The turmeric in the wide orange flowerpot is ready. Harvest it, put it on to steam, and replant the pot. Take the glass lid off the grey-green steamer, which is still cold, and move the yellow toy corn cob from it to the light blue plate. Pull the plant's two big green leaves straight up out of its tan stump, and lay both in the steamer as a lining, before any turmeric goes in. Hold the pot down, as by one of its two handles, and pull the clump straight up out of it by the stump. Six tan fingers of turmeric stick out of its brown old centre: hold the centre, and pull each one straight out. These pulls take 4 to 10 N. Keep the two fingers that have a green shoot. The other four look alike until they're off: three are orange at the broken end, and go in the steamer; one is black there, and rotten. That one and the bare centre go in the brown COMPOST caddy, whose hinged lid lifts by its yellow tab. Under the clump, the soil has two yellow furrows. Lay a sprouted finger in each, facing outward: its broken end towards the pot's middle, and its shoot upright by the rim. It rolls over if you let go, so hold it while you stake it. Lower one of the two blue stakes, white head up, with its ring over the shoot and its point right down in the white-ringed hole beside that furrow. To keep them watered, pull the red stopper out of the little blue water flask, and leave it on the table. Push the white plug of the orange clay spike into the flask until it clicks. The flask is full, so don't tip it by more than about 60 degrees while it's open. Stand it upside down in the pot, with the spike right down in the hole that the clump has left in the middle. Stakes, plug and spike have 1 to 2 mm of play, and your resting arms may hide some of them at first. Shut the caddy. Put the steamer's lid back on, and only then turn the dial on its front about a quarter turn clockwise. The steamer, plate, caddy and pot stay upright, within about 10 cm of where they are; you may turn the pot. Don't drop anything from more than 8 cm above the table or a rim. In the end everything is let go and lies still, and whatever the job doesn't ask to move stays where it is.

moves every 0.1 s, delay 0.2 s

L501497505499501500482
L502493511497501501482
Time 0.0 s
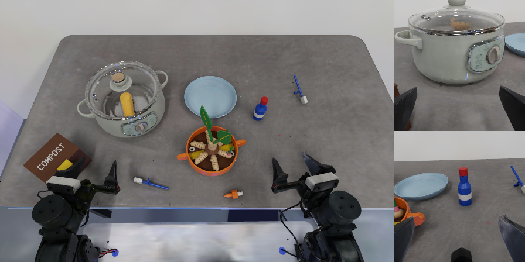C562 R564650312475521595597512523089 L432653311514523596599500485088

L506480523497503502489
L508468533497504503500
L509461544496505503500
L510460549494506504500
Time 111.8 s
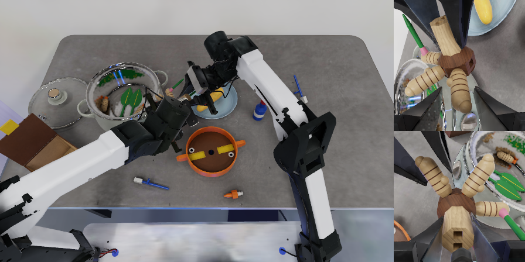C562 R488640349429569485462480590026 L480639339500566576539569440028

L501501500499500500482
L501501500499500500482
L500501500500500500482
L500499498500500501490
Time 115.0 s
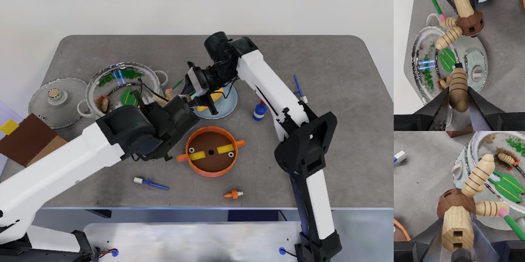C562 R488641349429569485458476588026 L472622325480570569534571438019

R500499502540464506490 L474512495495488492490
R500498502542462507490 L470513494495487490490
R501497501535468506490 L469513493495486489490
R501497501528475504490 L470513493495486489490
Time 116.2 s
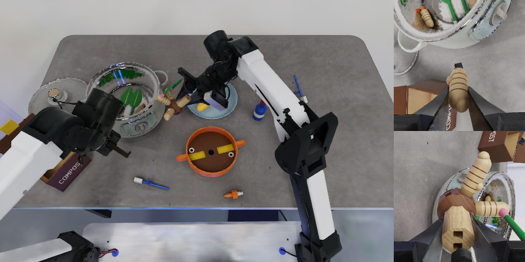C562 R488640349429569488430429509026 L436634319474586545581545461019

R501501501 L472512495496487489490
L472512496496488489490
L472512496496488489490
L473512496496488489490
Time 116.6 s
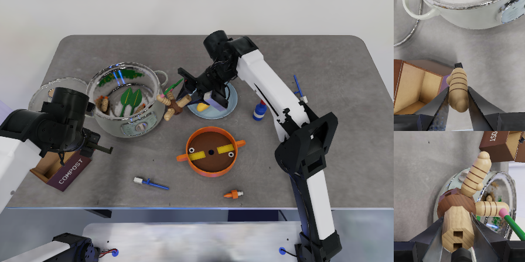C562 R488640350430570488429430509026 L423639316477591535592532477019

L473512496496488489490
L473513497496488489490
L473513497496488489490
L472512497497488489490
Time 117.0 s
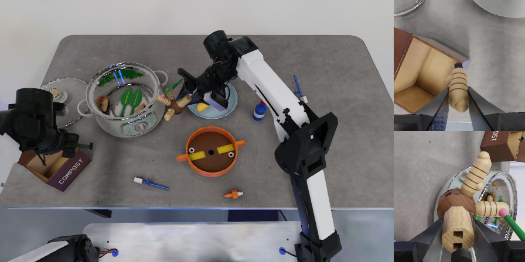C562 R488640350430570488429430508026 L411644314483595526598519495019

L474512497497489490490
L476513498498490491490
L487508500499495494490
L492510502500497495490
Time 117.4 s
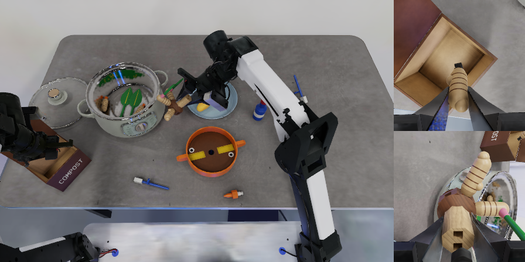C562 R488640350430570489429430508026 L399649312490598518599508513019

L494514503500497495490
L494515502500497496490
L498514503501499497490
L500512504
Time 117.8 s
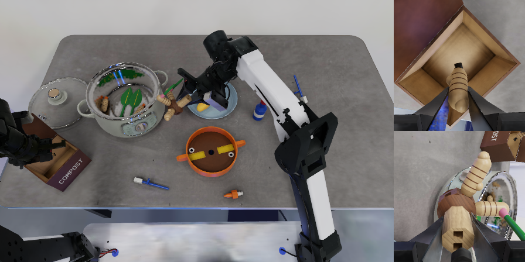C562 R488640350430570488429430508026 L394654311494599515598503520019

L501511504
L501509503
L502508503
L502508503
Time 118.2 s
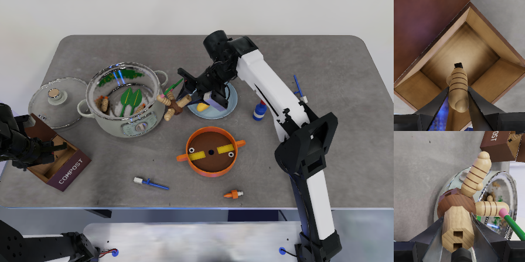C562 R488640350430570488429430508026 L393658311494599515598502521019

L502508503
L502507503
L502504502
L502502502
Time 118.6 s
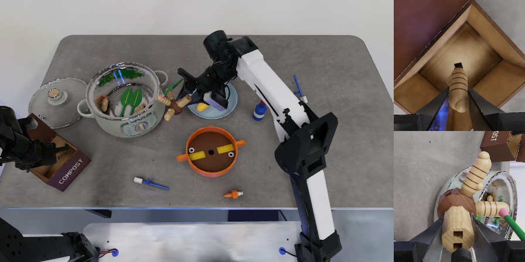C562 R488640350430570488429430508026 L393661311494599515598502521018

L502500502
L503500502
L503500502
L503500502
L502500502
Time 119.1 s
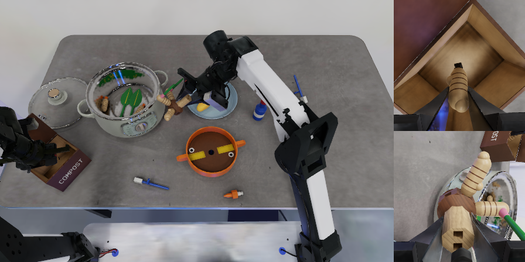C562 R488640350430570488429430508026 L393662311494599515598502521018

hold
hold
hold
hold
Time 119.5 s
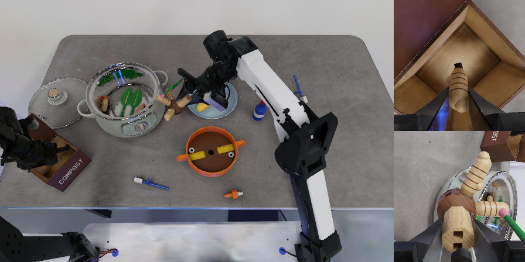C562 R488640350430570488429430508026 L394662312496599516598501520018

hold
L500500500500500500518
L500500500500500500518
L500500500500500500515
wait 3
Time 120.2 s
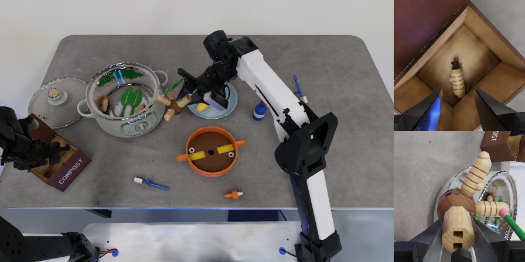C562 R488640350430570488429430508026 L394662312496599516598501520035

hold
L500495500
L500489499
L504480498500501500500
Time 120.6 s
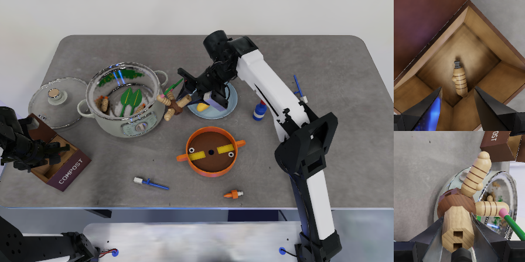C562 R488640350430570488429430508026 L394661312496599516598501520035

L508473497500503501500
L518467499502507503500
L525466500503510504500
L532469502505513507500
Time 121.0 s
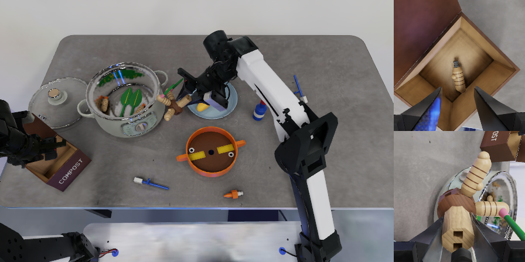C562 R488640350430570488429430508026 L396653313495598519599502517035

L536473504506514509500
L534477504506513509500
L531480504506512508500
L522486503505508506500
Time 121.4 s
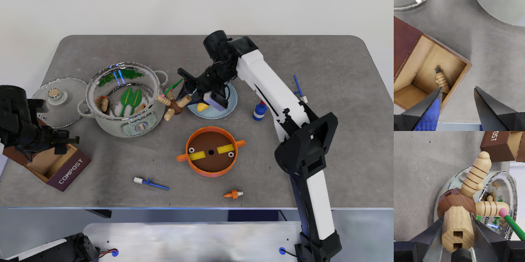C562 R488640350430570488429430508026 L407642315492596527600508500035

L523488504506509507500
L528489506507511508500
L519492505505508506500
L519497505505507506500
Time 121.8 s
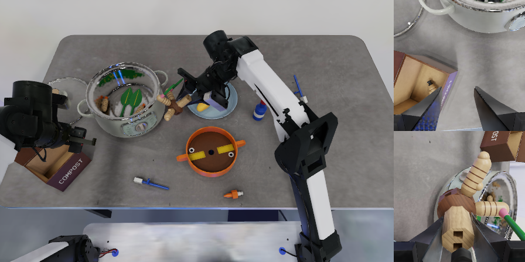C562 R488640350430570488429430508026 L421635318489592537597519482035

L525499507507510508500
L532499509509513508500
L532498510509512509500
L532497510509512509500
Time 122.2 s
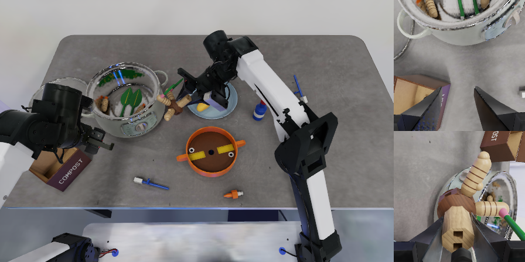C562 R488640350430570488429430508026 L431634320488589545591528469035

L532498510509512508500
L532498510510513508500
L532498510510513509500
L533497510510513509500
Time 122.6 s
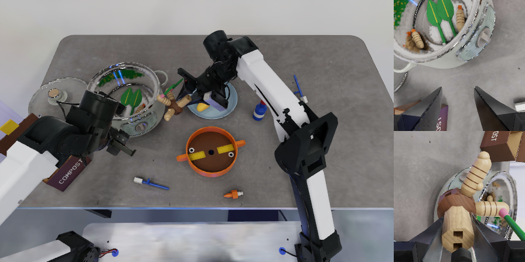C562 R488640350430570488429430508026 L445634323489582556580540455035

L533498511509513509500
L533498511509514508500
L533497510510514508500
L533497511510513508500
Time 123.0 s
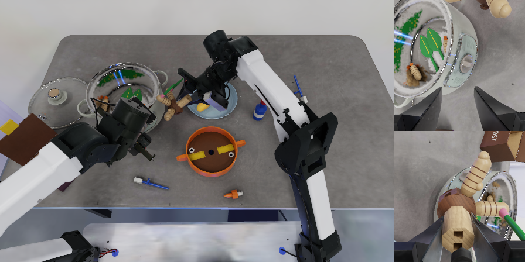C562 R488640350430570488429430508026 L458634326492576564567552447035

L532498512509512508500
L519498509506507505500
L515499511505505503500
L514501514505504503500
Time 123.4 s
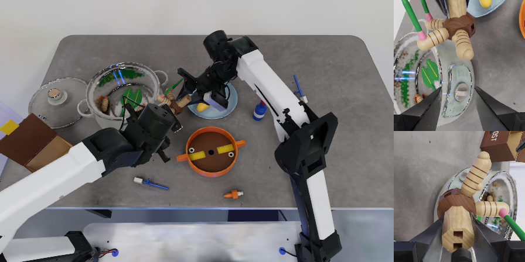C562 R488640350430570488429430508026 L472635329499569572549564440035

L515503514504504502500
L510502513503502501500
L506502512
L504502510
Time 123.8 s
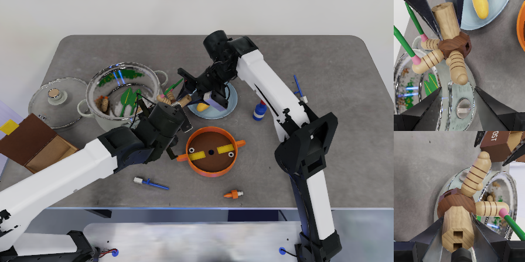C562 R488640350430570488429430508026 L477636333501566575542567440035

L503502509
L503502508
L503502508
L503502508
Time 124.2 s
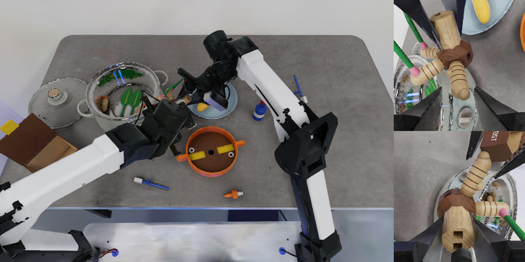C562 R488640350430570488429430508026 L479638337501566575542568440035

L502501508
L501500505
L500499503
L500499502
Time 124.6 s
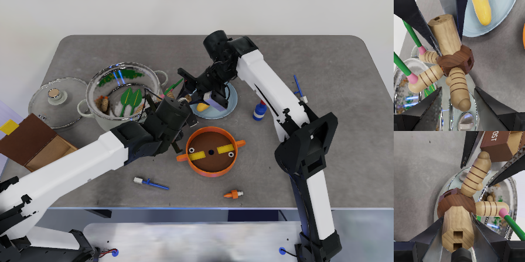C562 R488640350430570488429430508026 L480639339501566575542568440035

L500499502
L500499502
hold
hold
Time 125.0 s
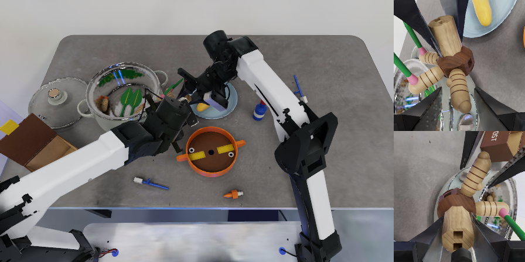C562 R488640350430570488429430508026 L480639339501566575542568440035

hold
hold
L499500500501500500465
L499500500501500500465
L499500500500500501478
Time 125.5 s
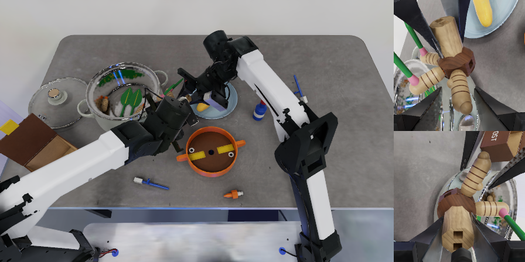C562 R488640350430570489429430508026 L480639339501565576542568441029

L500501499500500501481
L500501499500500500481
L500501499500500500482
L499499497499500501490
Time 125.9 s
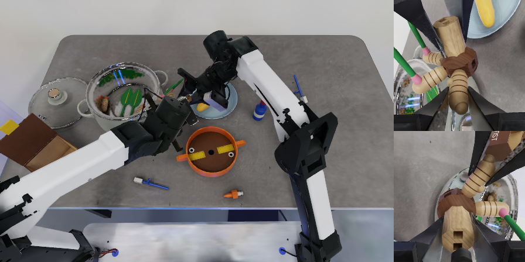C562 R488640350430571489428431509026 L480638339501565576543569441019

L498498496
L496494492498499503490
L494491488497498504490
R503502503 L492487485497497505490
R505504506503502497490 L491485483496497505490
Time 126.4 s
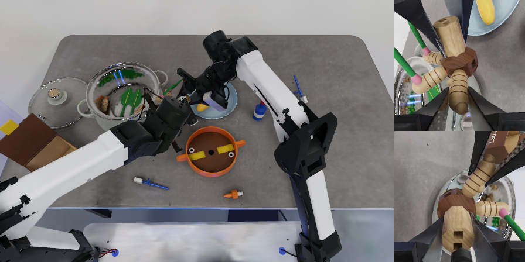C562 R487639348429569486430429509026 L479637338498566576542569441019

R507506510504503496490 L490483481496497506490
R509510513504504495490 L489481480497497506490
R511515516505505493490 L489480480497497507490
R506508506500502497490 L490481483497497506490
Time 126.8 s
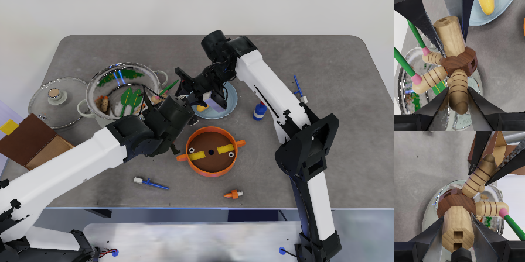C562 R486637347427567485432427508026 L477632333492568573540569439019

R491494488496497504490 L491485486498496506490
R490492486496496505490 L492488487498497505490
R495494492497498503490 L493491491499497504490
R499496497 L495493495500498503490
